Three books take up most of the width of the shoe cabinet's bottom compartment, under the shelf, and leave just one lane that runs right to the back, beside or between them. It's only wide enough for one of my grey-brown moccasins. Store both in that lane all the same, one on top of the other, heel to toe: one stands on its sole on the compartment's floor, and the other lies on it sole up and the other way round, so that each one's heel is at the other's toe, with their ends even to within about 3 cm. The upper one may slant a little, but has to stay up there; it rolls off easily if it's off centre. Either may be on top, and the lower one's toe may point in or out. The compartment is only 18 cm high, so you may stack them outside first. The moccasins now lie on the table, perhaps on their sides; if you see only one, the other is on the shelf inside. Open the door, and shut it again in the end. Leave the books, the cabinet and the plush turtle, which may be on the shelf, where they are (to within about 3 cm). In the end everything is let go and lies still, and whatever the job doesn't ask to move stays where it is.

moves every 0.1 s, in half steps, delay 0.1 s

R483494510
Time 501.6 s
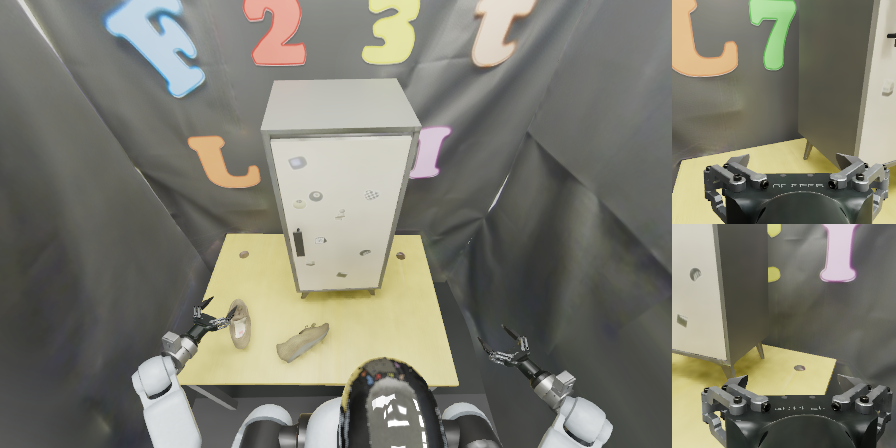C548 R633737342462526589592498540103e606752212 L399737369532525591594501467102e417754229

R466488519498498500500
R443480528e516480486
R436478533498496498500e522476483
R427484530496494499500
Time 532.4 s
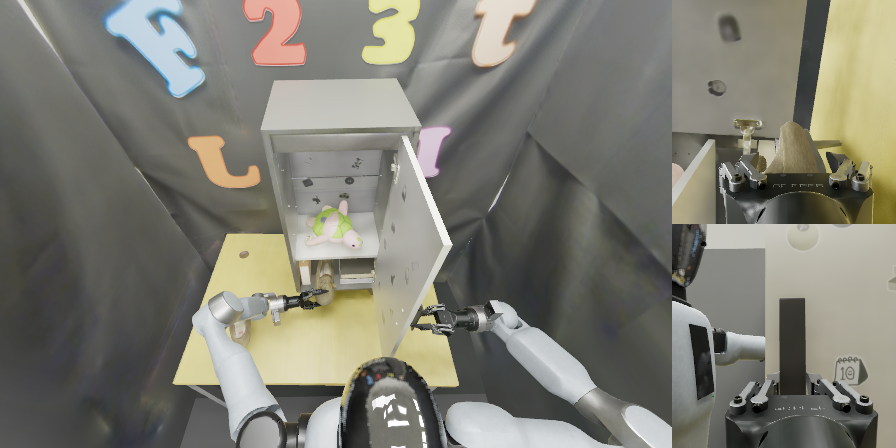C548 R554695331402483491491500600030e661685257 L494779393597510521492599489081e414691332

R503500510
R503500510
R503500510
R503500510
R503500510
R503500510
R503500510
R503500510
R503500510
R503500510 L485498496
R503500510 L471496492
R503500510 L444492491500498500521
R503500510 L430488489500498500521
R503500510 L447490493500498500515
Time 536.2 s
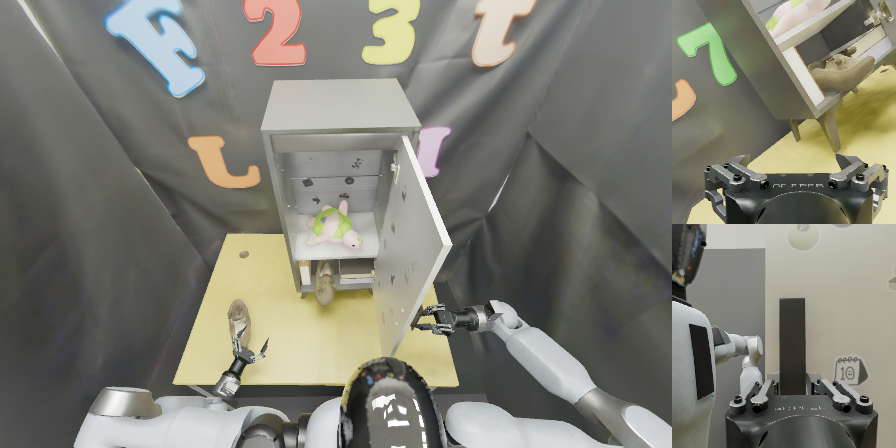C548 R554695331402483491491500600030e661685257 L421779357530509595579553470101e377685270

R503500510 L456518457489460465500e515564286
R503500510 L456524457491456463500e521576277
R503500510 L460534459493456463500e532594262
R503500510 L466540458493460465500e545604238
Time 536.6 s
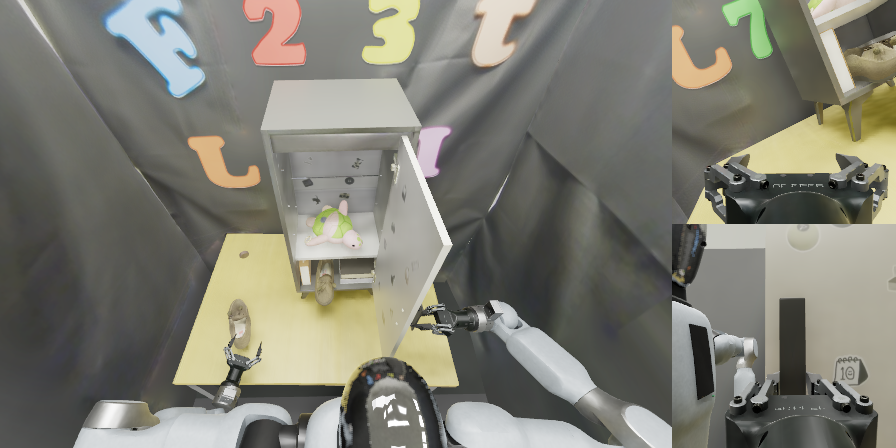C548 R554695331402483491491500600030e661685257 L414782352511511599591539485101e377689260

R503500510 L453542464498458468500e565614221
R503500510 L422542456498448472500e583610241
R503500510 L416546457501448476500e592598321
R503500510 L458544473503464479500
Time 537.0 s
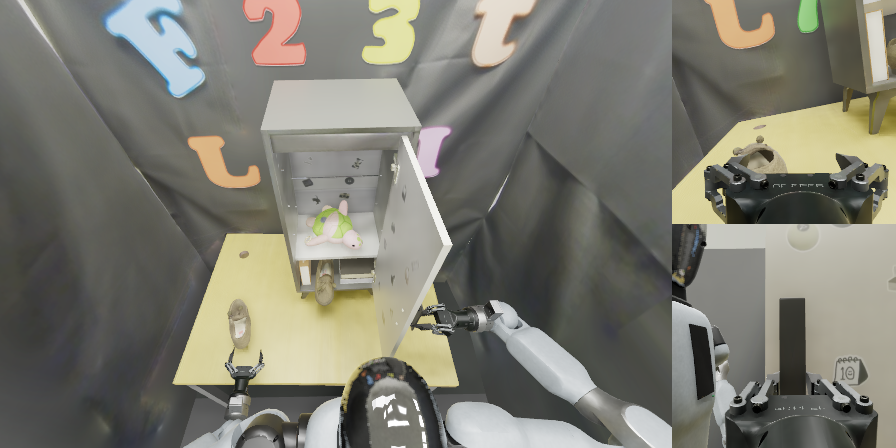C548 R554695331402483491491500600030e661685257 L409793344488513598598519509101e386707227

R503500510 L487528492504482487500
R503500510 L491526491503486492500e553552455
R503500510 L491526491503484492500e562556448
R503500510 L489524489503482492500
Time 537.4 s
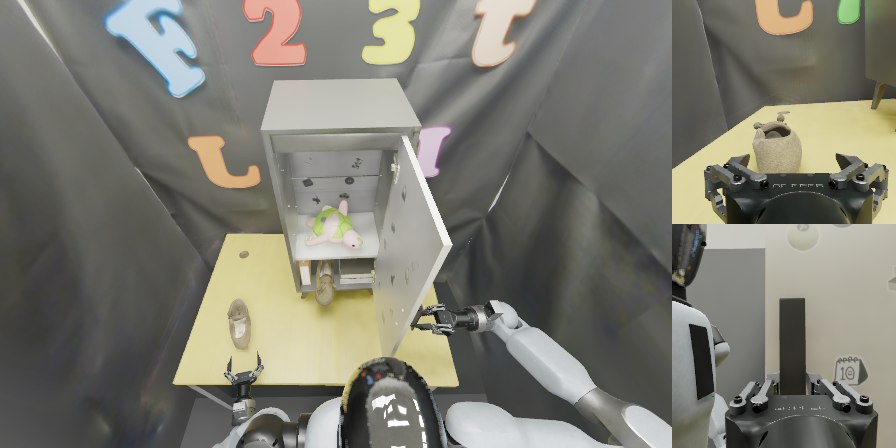C548 R554695331402483491491500600030e661685257 L405800341475514596597509524101e397719215

R503500510 L490516497503488494500
R503500510 L493516495503490494500
R503500510 L496510497501494496500e544528470
R503500510 L496508497501494496500e552528465
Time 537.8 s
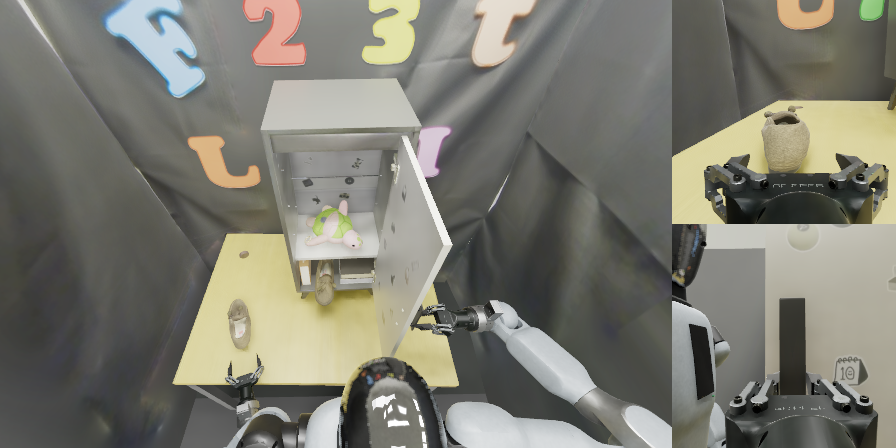C548 R554695331402483491491500600030e661685257 L404804340468514594595505532101e404726210

R503500510 L489508495504492498500
R503500510 L492510497502492498500
R503500510 L496512497501492496500
R503500510 L498508496501494496500e546524478
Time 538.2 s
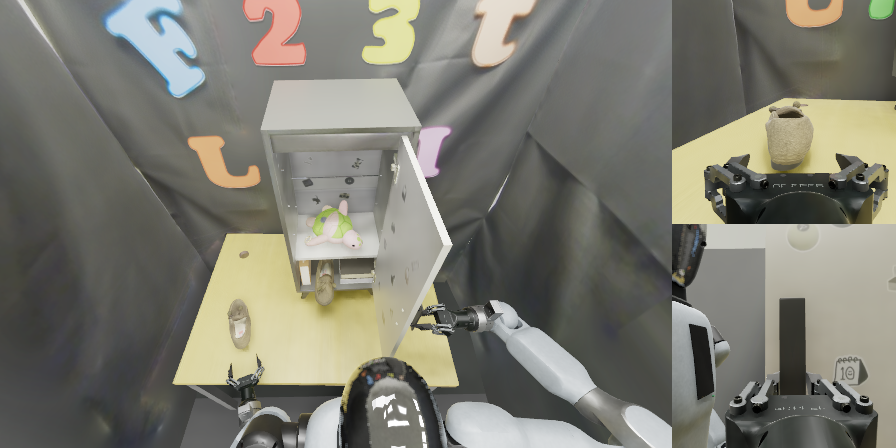C548 R554695331402483491491500600030e661685257 L403806339464514592593502536101e411730206

R503500510 L498504498e540518479
R503500510 L492498499
R503500510 L494496501
R503500510 L496498502
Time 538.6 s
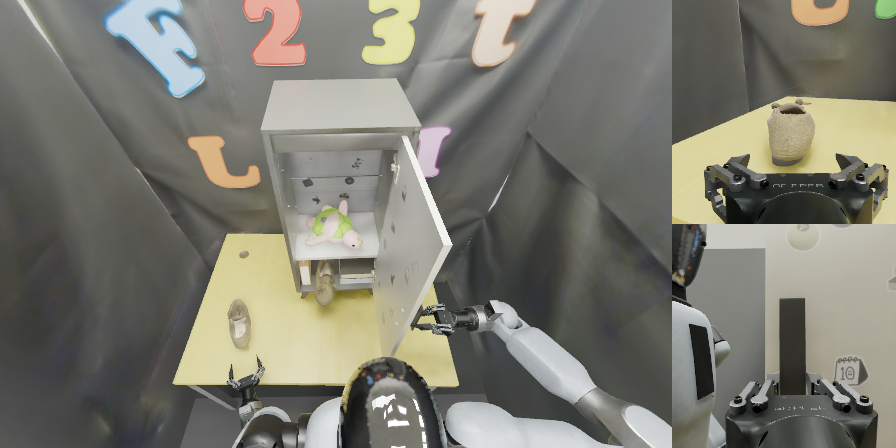C548 R554695331402483491491500600030e661685257 L404807338463514592593501537101e416733204

R503500510
R503500510
R503500510
R503500510
R503500510
R503500510 L496500515
R503500510 L493502527
R503500510 L486502550e518536516
R503500510 L480506565502500500500e523546523
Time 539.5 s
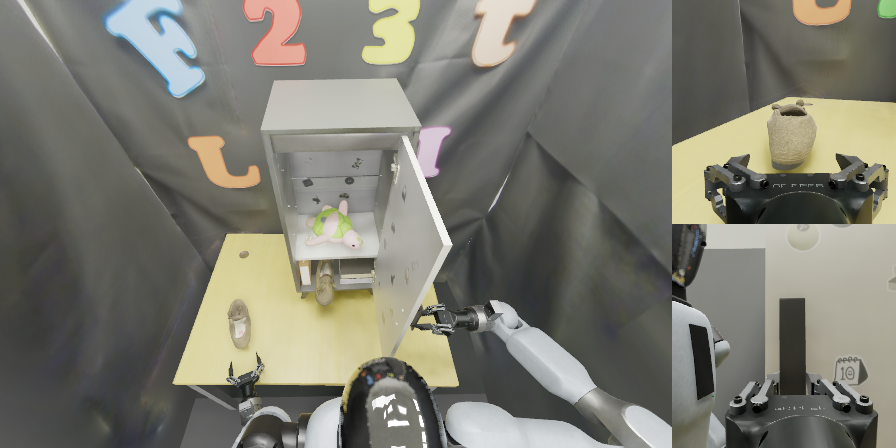C548 R554695331402483491491500600030e661685257 L402807343463514592593501537101e416735206

R503500510 L481502543
R503500510 L481506541
R503500510 L478512551
R503500510 L476506566e509540537
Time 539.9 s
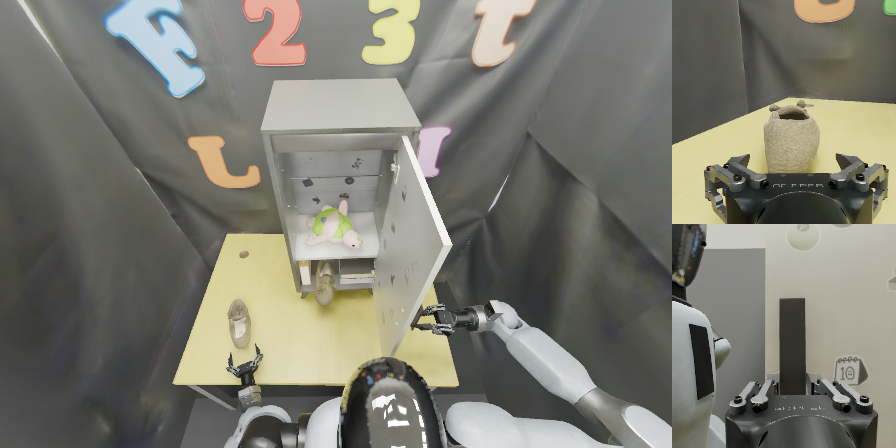C548 R554695331402483491491500600030e661685257 L398809353462513592592500538101e418742210

R503500510 L478510561e513538537
R503500510 L476508549
R503500510 L477506543
R503500510 L486504530
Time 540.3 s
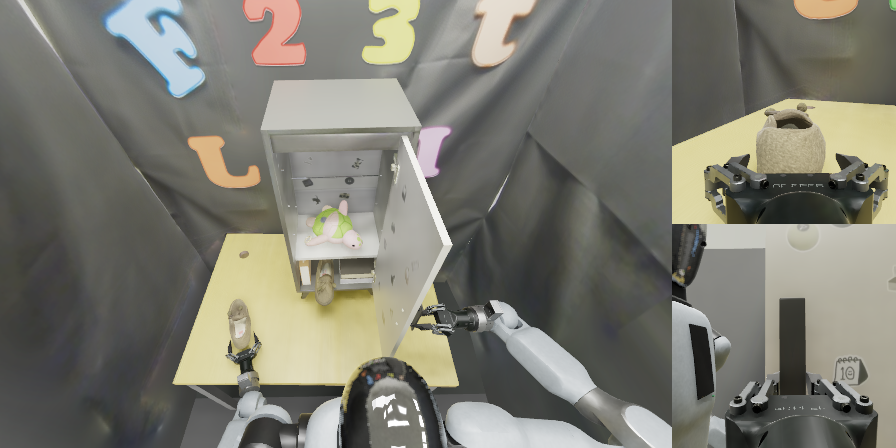C548 R554695331402483491491500600030e661685257 L394810364462513592593500538101e419749218

R503500510 L492504519
R503500510 L499504508
R503500510 L501502504
R503500510 L502502502500500500460
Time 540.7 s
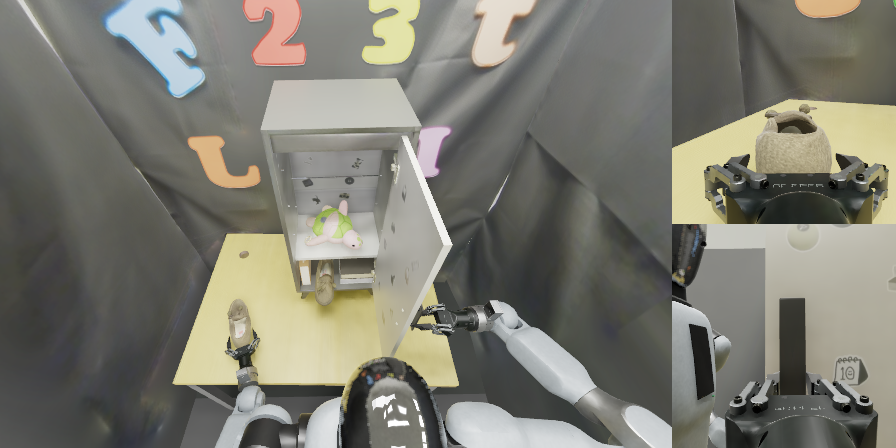C548 R554695331402483491491500600030e661685257 L392811368462513592592500538101e419751221

R503500510 L502502502500500500460
R503500510 L502500500500500500460
R503500510 L502502498500502500460
R503500510 L502502500500502500460
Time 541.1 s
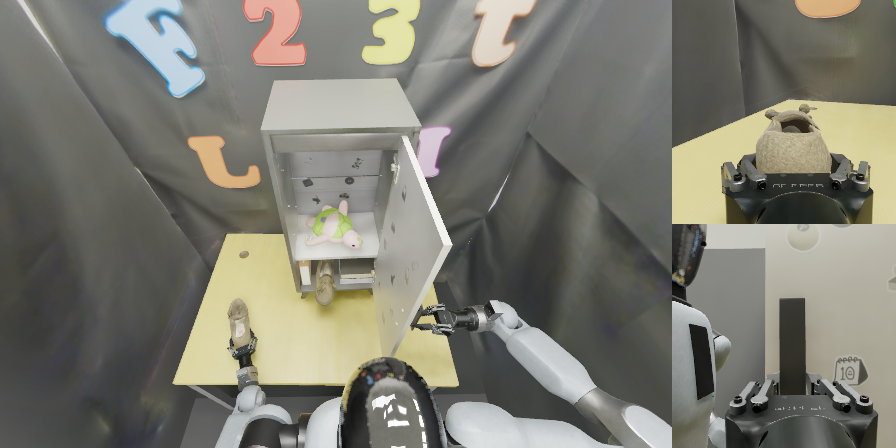C548 R554695331402483491491500600030e661685257 L392810368462513592592500538079e419751221

R503500510 L502502500498500500460e508502497
R503500510 L500490498e505498491
R503500510 L500478498
R503500510 L500452500
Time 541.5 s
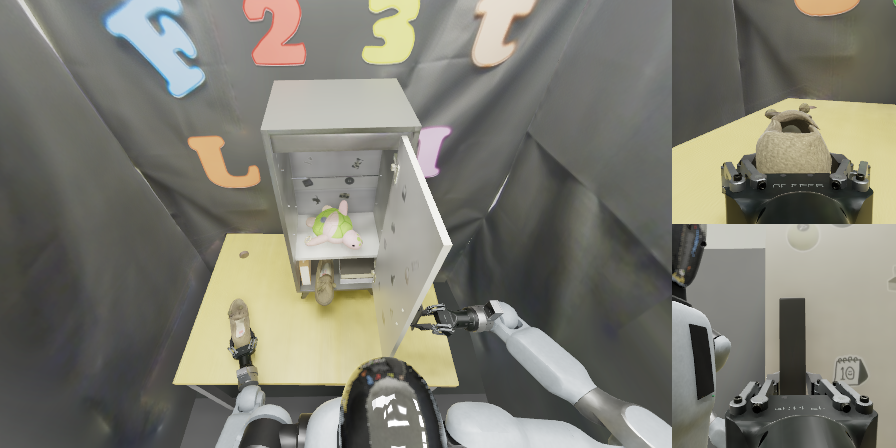C548 R554695331402483491491500600030e661685257 L393810368462514592592500538079e419750220

R503500510 L499430504
R503500510 L499430508
R503500510 L501448508
R503500510 L499470504
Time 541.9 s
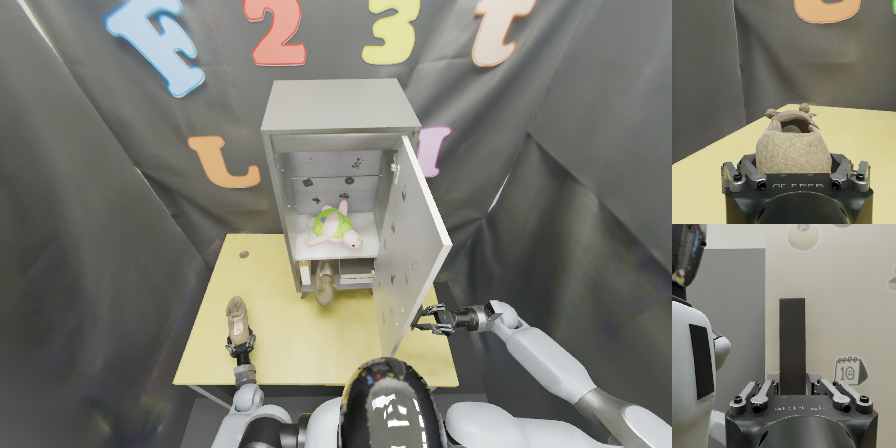C548 R554695331402483491491500600030e661685257 L393801367462515591592500538079e417747217

R503500510 L497482504
R503500510 L496488502
R503500510 L497488504
R503500510 L497490504
R503500510 L497490504
R503500510 L499490504
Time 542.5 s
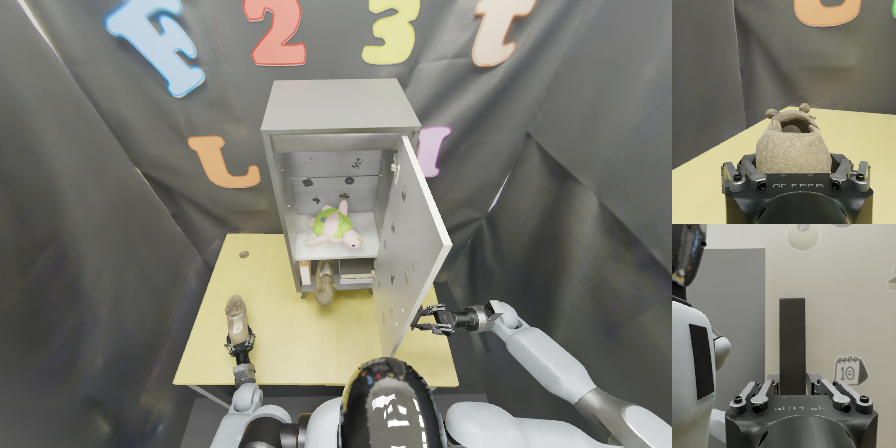C548 R554695331402483491491500600030e661685257 L393799367462514591592500538079e416746216

R503500510 L501492504
R503500510 L500496502
R503500510
R503500510
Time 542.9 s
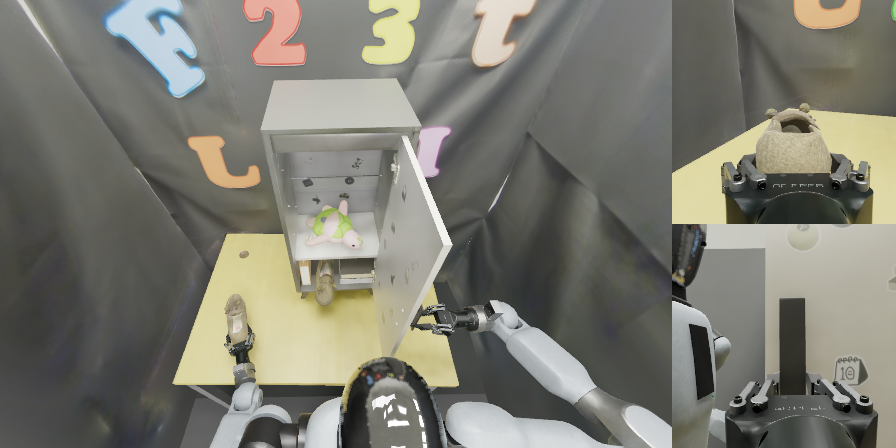C548 R554695331402483491491500600030e661685257 L393798368462514592592500538079e416746216

R503500510
R503500510 L506494497503502508490
R503500510 L513488494504504514490
R503500510 L524490485503506524490
R503500510 L532484480504506534490
R503500510 L536484479505506536490
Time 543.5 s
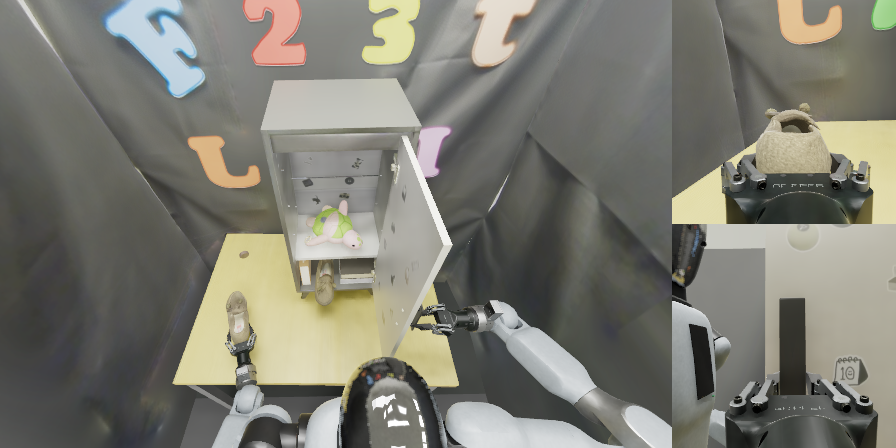C548 R554695331402483491491500600030e661685257 L396793367464504593593513535079e417746216

R503500510 L536484479505504536490
R503500510 L534484479503504536490
R503500510 L534484481503504536490
R503500510 L532482484503502536490e527510488
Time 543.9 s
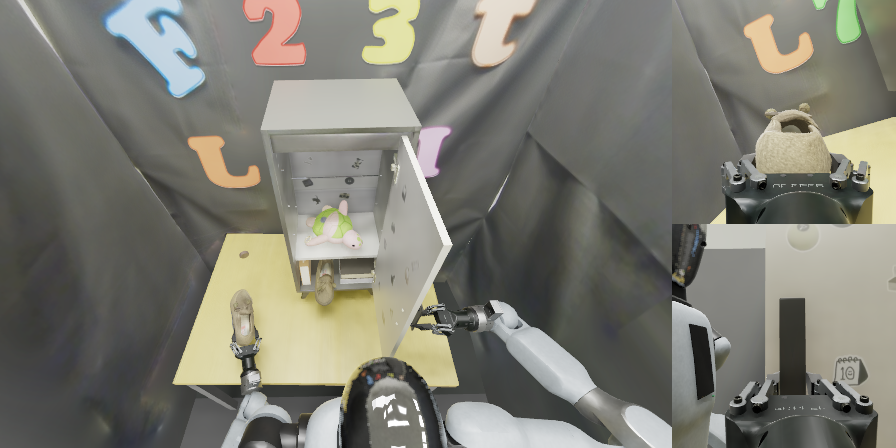C548 R554695331402483491491500600030e661685257 L403788364469491595587537532079e420746214

R503500510 L534484483503502536490e529512488
R503500510 L532482484505500538490
R503500510 L530482484505500538490
R503500510 L535484487503500536490
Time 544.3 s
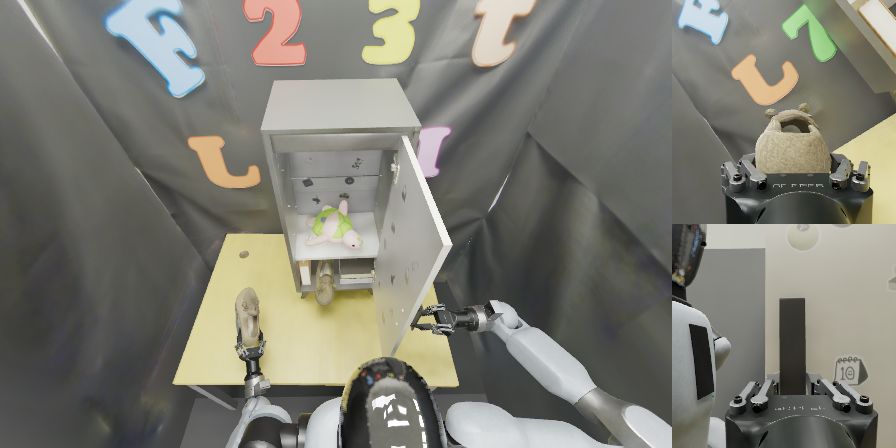C548 R554695331402483491491500600030e661685257 L411782361476479595574559532079e423748212

R503500510 L535482489501500538490
R503500510 L537482491501500538490
R503500510 L537480491503500536490
R503500510 L537480491503500536490
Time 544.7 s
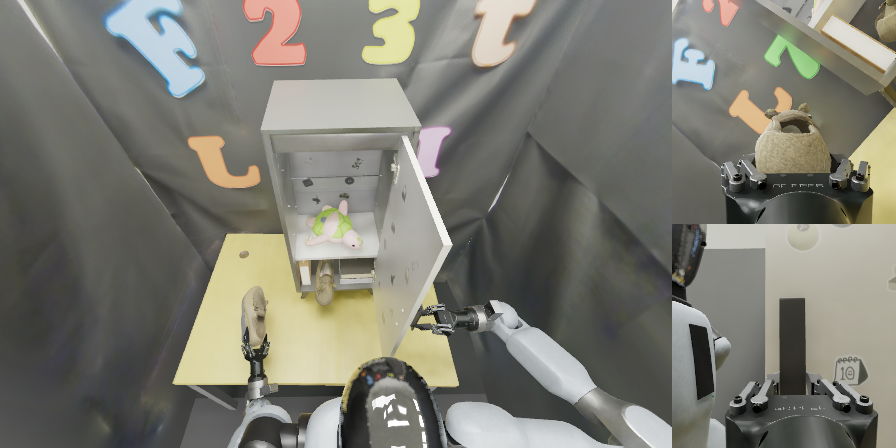C548 R554695331402483491491500600030e661685257 L419777360484471594554577533079e424748212

R503500510 L537480491503500538490
R503500510 L539478493503500538490
R503500510 L540476495503500538490
R503500510 L540476497503500538490
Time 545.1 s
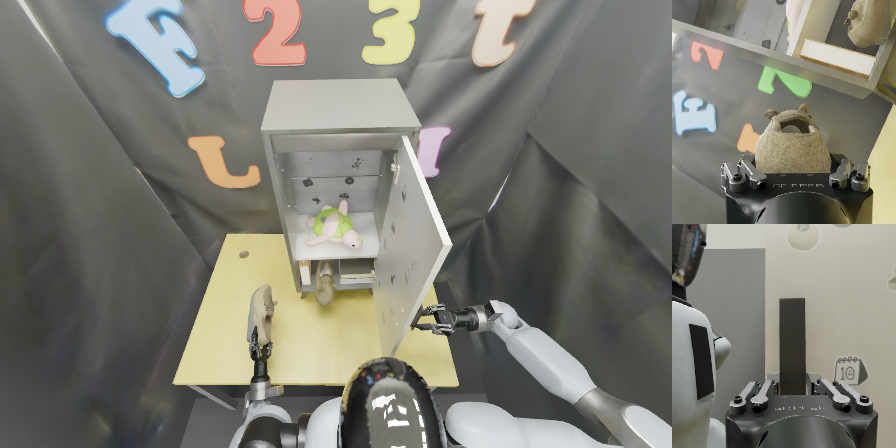C548 R554695331402483491491500600030e661685257 L427772359493466594530589534079e424747212

R503500510 L540478497503500538490
R503500510 L540478495503502538490
R503500510 L540478495503502538490
R503500510 L540478497505500538490e492492497
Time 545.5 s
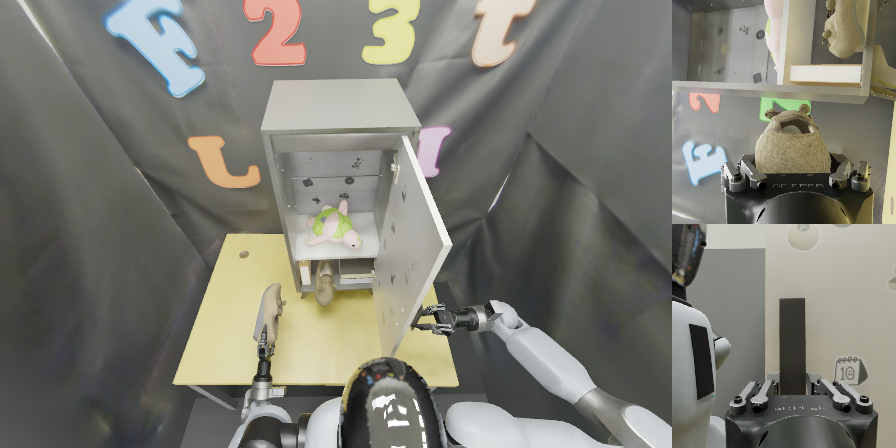C548 R554695331402483491491500600030e661685257 L435767358505464593504593536079e421746212

R503500510 L540478497505500538490e492492497
R503500510 L538478497505500538490
R503500510 L538478497505500538490
R503500510 L538478497505500538490
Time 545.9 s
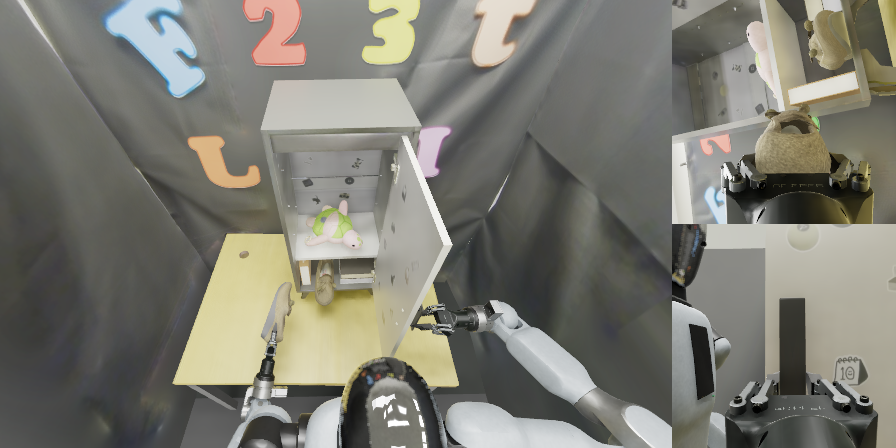C548 R554695331402483491491500600030e661685257 L444763358516463592478589539079e418743211

R503500510 L538478495505500538490
R503500510 L538478495505500538490
R503500510 L538478495505500538490
R503500510 L536478495507500537490e508494485
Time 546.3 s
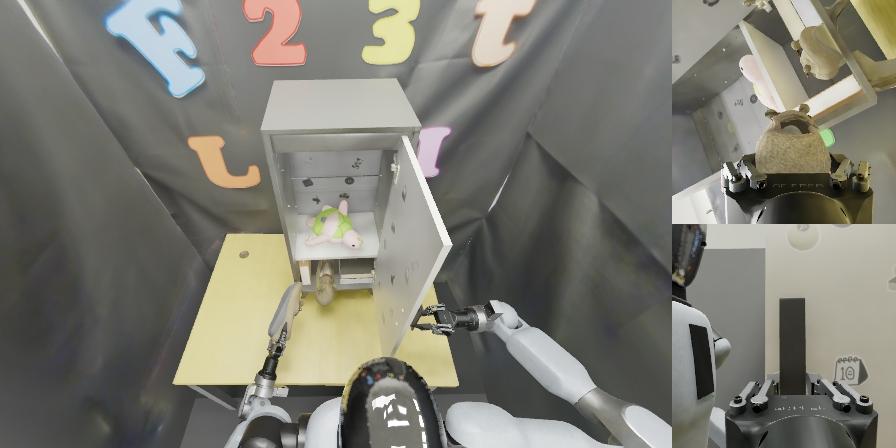C548 R554695331402483491491500600030e661685257 L452760358527467591453578542079e415740211

R503500510 L536476497507500537490e521500479
R503500510 L530478498507496535490
R503500510 L532476496509498537490
R503500510 L535478493507500537490e521498479
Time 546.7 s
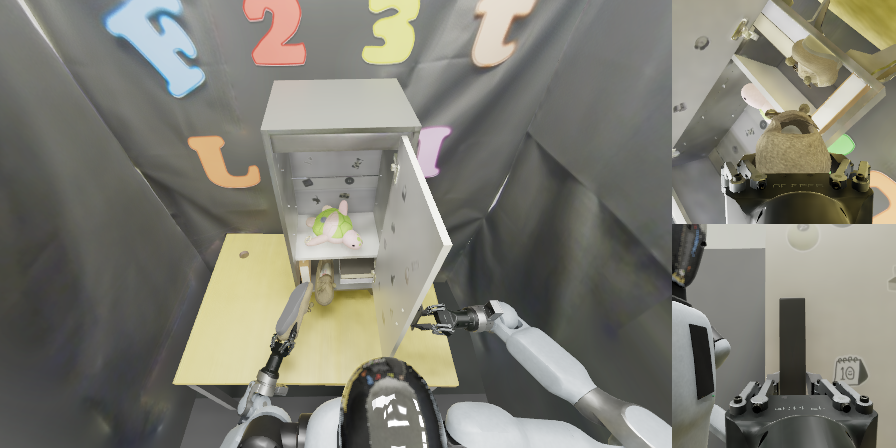C548 R554695331402483491491500600030e661685257 L460756357536472589433559545079e416739209

R503500510 L534476496507498537490e533502474
R503500510 L530476496509496535490
R503500510 L532476496509498535490
R503500510 L531476494509500535490e522498481
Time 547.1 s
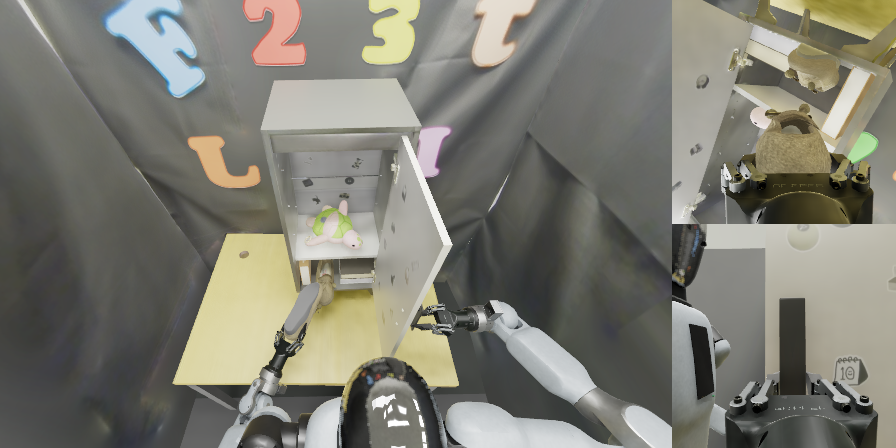C548 R554695331402483491491500600030e661685257 L468754356542479588419536547079e419738205

R503500510 L531476494508500533490e526502481
R503500510 L516482498507498519490
R503500510 L516486496504500516490
R503500510 L514490496504500518490
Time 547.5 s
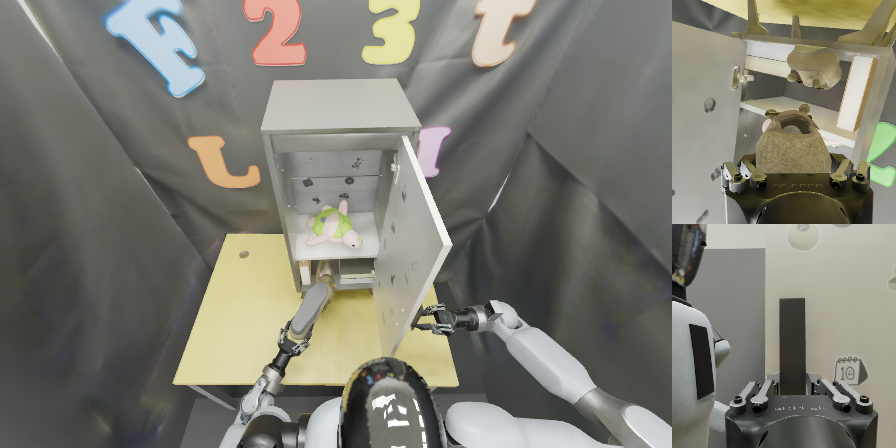C548 R554695331402483491491500600030e661685257 L473751356546485587414516549079e422738203

R503500510 L516486496506500515490e511500493
R503500510 L514488498504500514490e511502493
R503500510 L508490499503498508490
R503500510 L508488499503498510490
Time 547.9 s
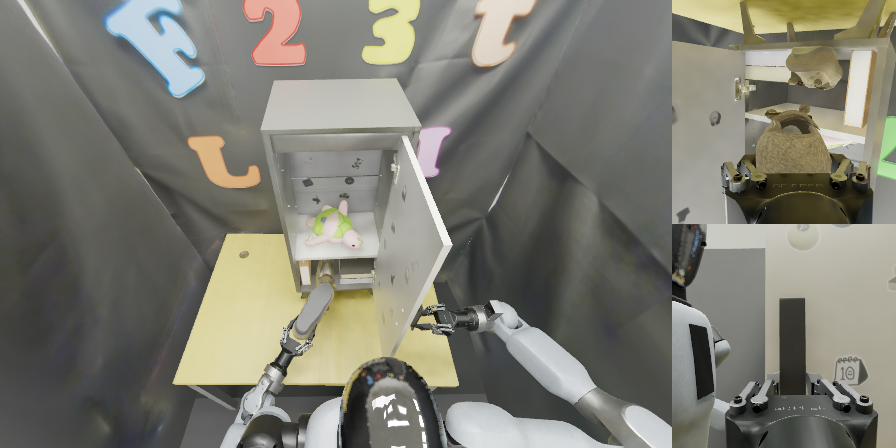C548 R554695331402483491491500600030e661685257 L476750355548489587413504549079e423737202

R503500510 L512492496504500512490
R503500510 L512490496503500508490
R503500510 L504494499e488492502
R503500510 L502494498e488494504
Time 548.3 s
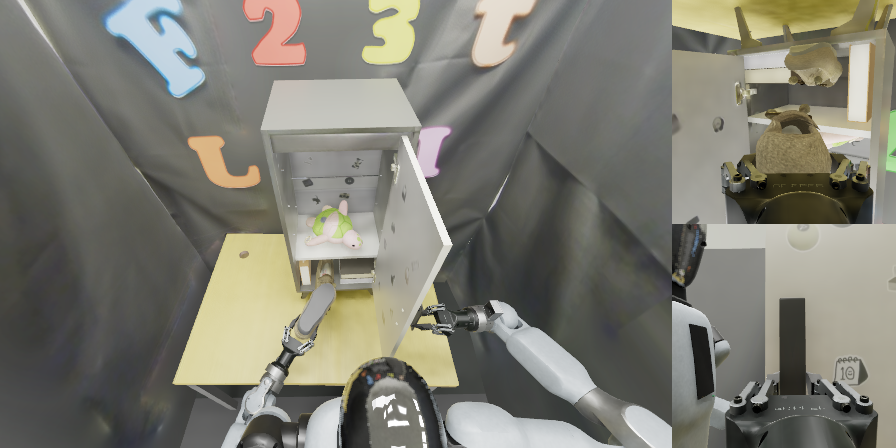C548 R554695331402483491491500600030e661685257 L478749355549491587413497549079e423737202

R503500510 L504496498
R503500510 L504496498
R503500510 L502496498
R503500510 L502496498
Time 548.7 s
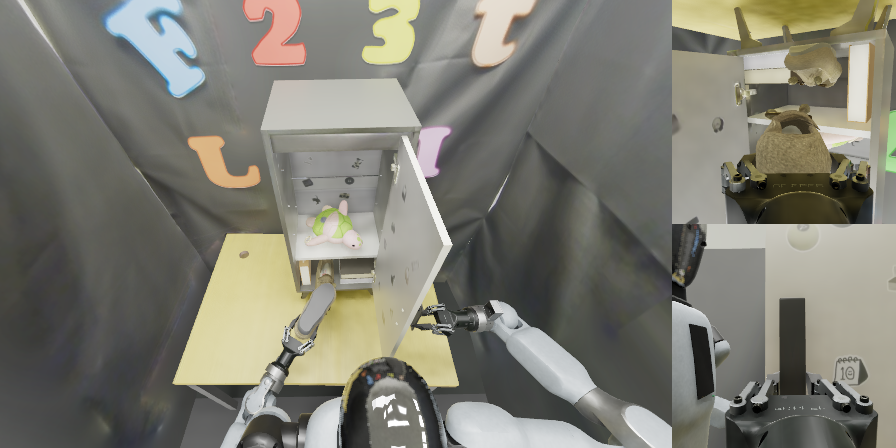C548 R554695331402483491491500600030e661685257 L478749355549491587413497549079e422736202

R503500510
R503500510
R503500510
R503500510
R503500510
R503500510 L504500514500498500490
R503500510 L508500529500496500490
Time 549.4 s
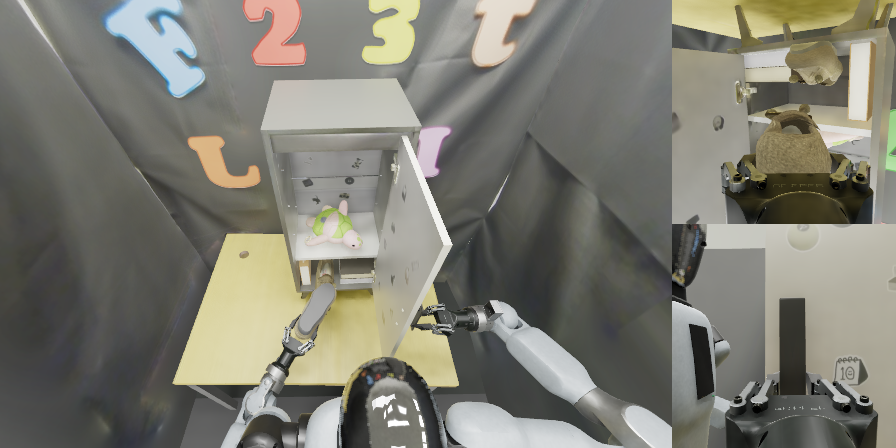C548 R554695331402483491491500600030e661685257 L478749355548490587413498548079e422737203

R503500510 L513500551500492502490
R503500510 L516504564500490502490e491550558
R503500510 L512500545e476526548
R503500510 L516506544500492500490
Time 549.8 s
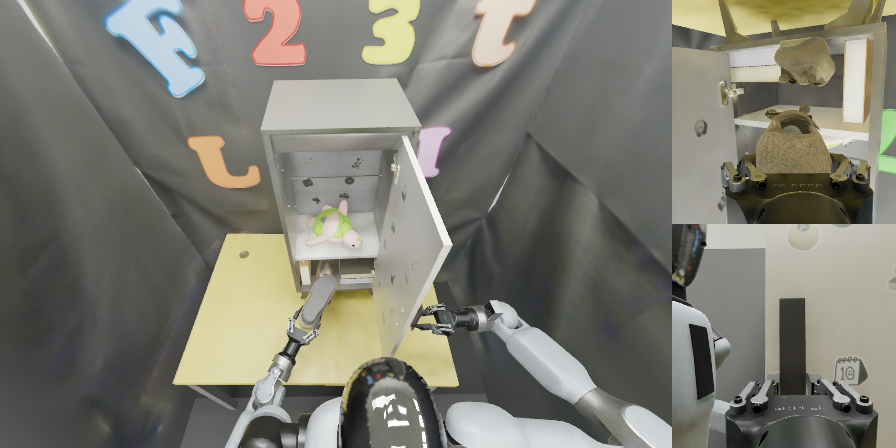C548 R554695331402483491491500600030e661685257 L480748365543490590410497543079e423745210

R503500510 L516510560498484500490
R503500510 L514504543500490500490e488526548
R503500510 L511504541502488500490e479522553
R503500510 L515510554500482502490
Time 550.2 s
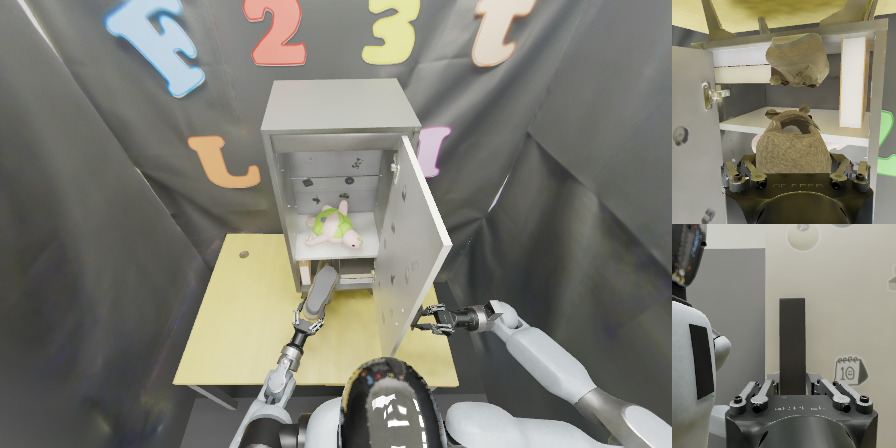C548 R554695331402483491491500600030e661685257 L483749374535490593406497535079e422752220

R503500510 L524510559500478500490
R503500510 L523510555502476500490e435516634
R503500510 L529516551502478502490e444512642
R503500510 L529518549502480502490
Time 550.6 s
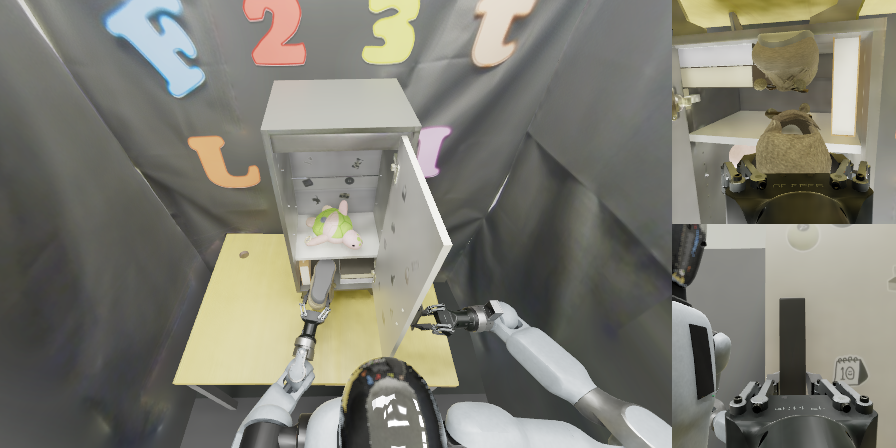C548 R554695331402483491491500600030e661685257 L485750386518489598402498518079e417757239

R503500510 L524518547502482502490
R503500510 L518514544502484502490e512516593
R503500510 L512510533502490504490e503504570
R503500510 L510510527502494504490
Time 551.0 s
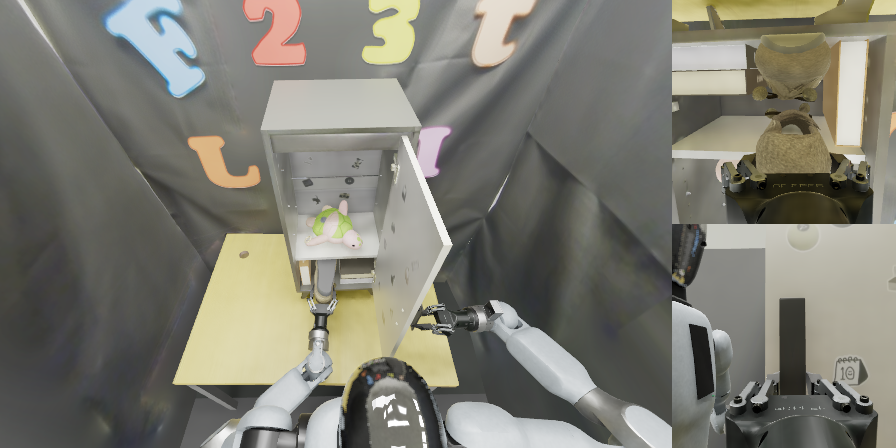C548 R554695331402483491491500600030e661685257 L489753394506487599400498505079e418761259

R503500510 L505510526502494502490
R503500510 L503508522504494501490e500498546
R503500510 L500506518e487488554
R503500510 L502506518502498504490
